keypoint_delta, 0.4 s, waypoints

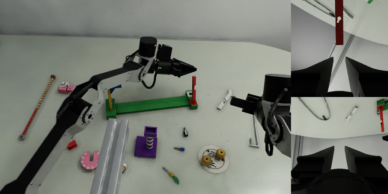R 317 488 415, 28 58 77, -93 -2 36, 24. L 172 560 642, 98 17 10, -16 43 89, 24. Camera 708, 0 75 67, 100 0 0

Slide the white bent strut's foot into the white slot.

R470594595518512474531513482 L425409510476513552498512549
